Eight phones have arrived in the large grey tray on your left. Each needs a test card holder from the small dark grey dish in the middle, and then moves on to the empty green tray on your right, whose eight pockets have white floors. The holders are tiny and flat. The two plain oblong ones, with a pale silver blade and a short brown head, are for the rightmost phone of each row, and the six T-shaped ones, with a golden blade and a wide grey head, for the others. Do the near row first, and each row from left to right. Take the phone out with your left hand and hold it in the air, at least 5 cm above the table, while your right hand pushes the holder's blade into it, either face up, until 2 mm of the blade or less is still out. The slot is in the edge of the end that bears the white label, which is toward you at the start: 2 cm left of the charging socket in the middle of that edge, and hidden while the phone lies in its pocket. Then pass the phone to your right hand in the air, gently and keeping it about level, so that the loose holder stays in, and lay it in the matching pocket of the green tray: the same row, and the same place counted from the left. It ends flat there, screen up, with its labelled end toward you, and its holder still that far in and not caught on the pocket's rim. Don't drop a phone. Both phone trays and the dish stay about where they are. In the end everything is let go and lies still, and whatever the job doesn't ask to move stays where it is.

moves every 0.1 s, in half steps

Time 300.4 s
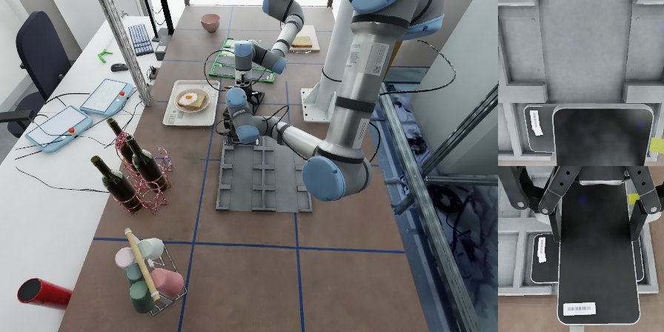C555 R494731492499595468400501504088 L491732465502593536400501505076

R485504509460500502500
R491502507474500500500
R493504509486500501500
R495504507492500501500
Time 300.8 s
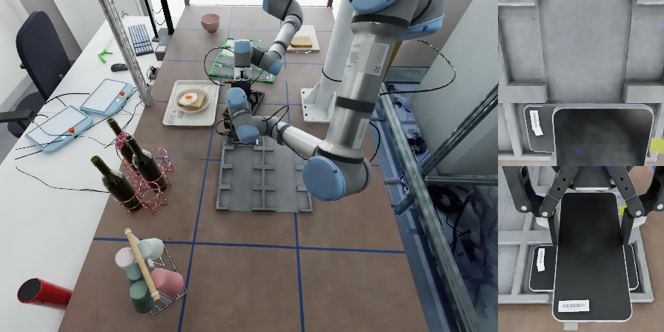C555 R493731492499590456400501503088 L491732465502593536400501505076

R497502506
R497502506
R496502504
R498502504
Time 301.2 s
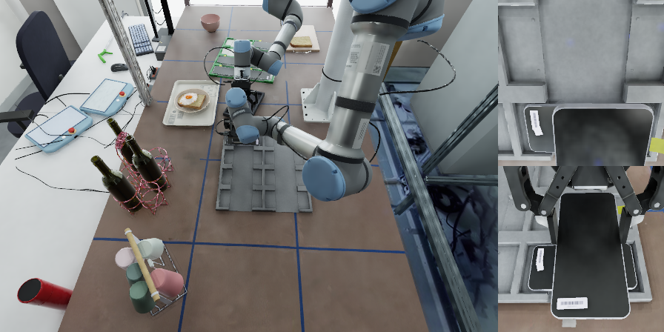C555 R492731493499589455400500503088 L491732465502593536400501505076

hold
hold
hold
hold
hold
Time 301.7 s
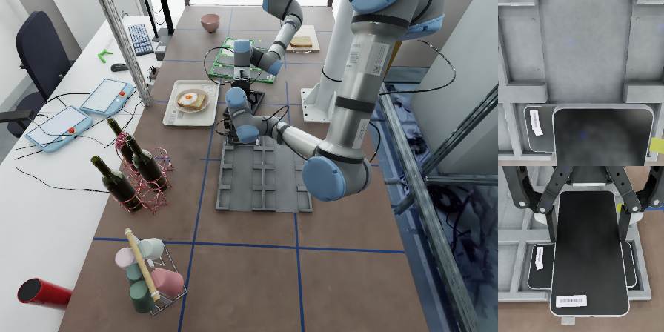C555 R492731493499589455400500503088 L491732465502593536400501505076

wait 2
R500498496
R500498482500500498500
R499498468
R498498432500500496500
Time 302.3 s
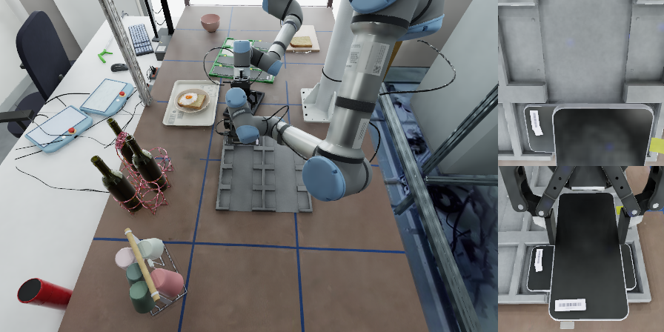C555 R492731493499589455400501503088 L491732465502593536400501505076

R499500402
R500502388
R501502383
R501502403
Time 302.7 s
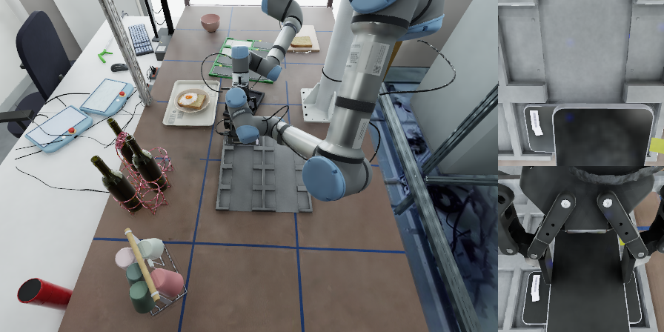C555 R491731480500589455400502503088 L491732465502593536400501505076

R501502424
R501502450
R501502470
R502502484
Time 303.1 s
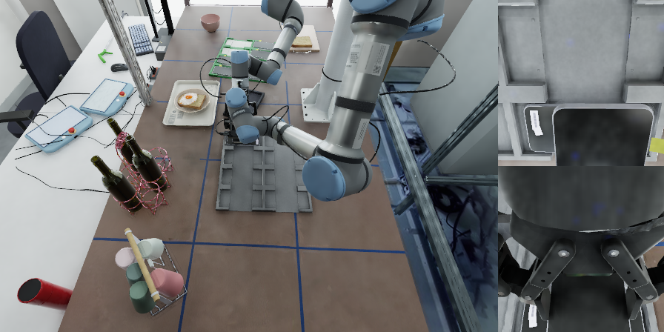C555 R491731473501589455400502503088 L491732465502593536400501505076

R501502492
R502502496500500500460
R502502498500500500460
R502500500500500500460
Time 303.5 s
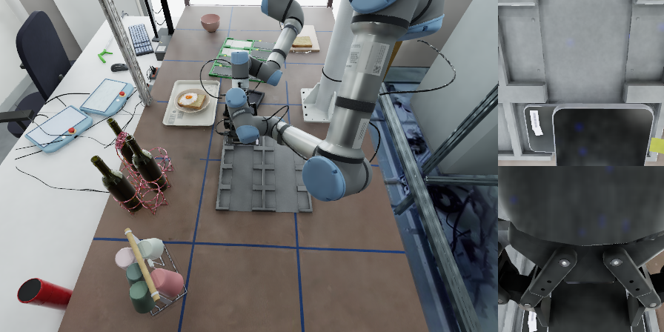C555 R491731472500589455400502503082 L491732465502593536400501505076

R500500502
R500500502500500500460
R500500502500500500460
R500500502500500498460
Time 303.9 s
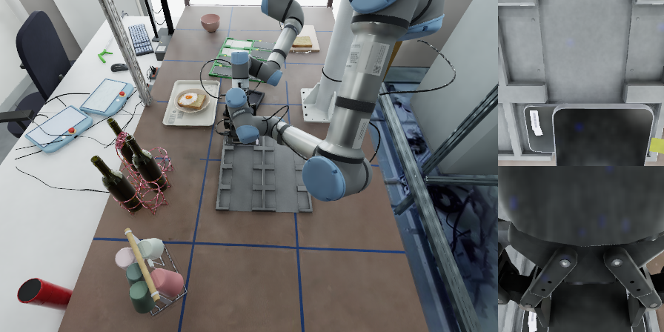C555 R491731472500589455400502503076 L491732465502593536400501505076

L500500500500500500514
L500500500500500500512
L500500500500500500512
L500500500500500500512
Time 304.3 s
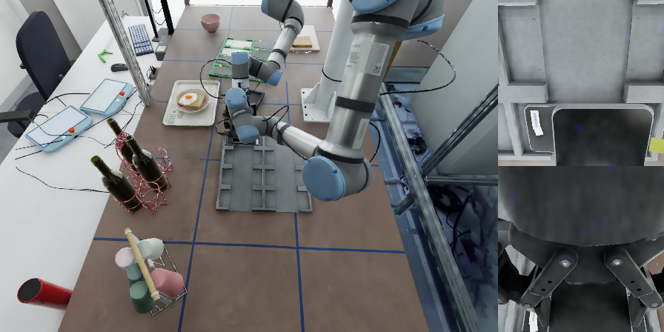C555 R492731472501589455400503503076 L491732465503593536400501505083

L500488496500500500510
R496500502 L499474490
R495500513500504502490 L500450482498510500500
R496500520500506502490 L502430474498518500500
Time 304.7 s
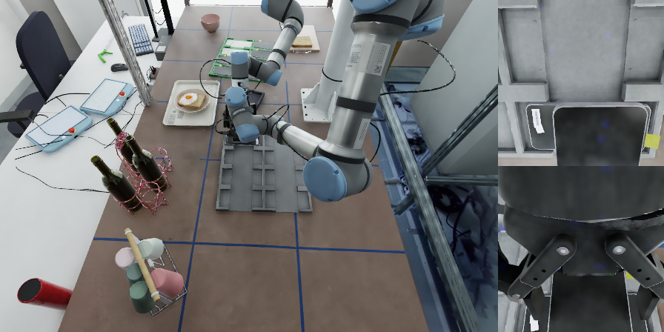C555 R492731472502589455400504504076 L491729464503593535400501506088

R496500549500514502490 L508442479498546500500
R493500575500520502490 L515458487498570500500
R491502617498532502490 L524484498498604500500
R490504650498540502490 L529500507498630500500
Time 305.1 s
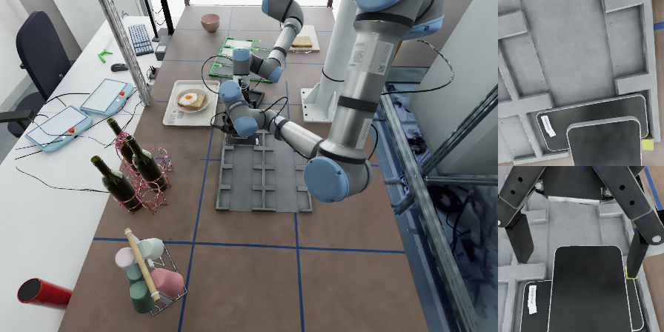C555 R491732481498589455401503511076 L492724462512594532405501532088

R487504682498548502490 L531512513500648502500
R487504702500554502490 L534522515500660500500
R486502716500558502490 L534524515500660500500
R487502722500560502490 L534526515500662500500
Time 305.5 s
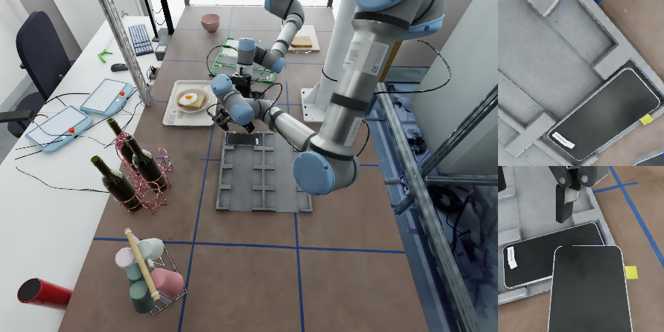C555 R490733504488589456405503532076 L495726464525595520436500577088

R487502726500562504490 L534524515500650500500
R487502728500562504490 L529522511500638500500
R487502730500562504490 L525518510500612500500
R487500730498562504490 L519514506500584498500
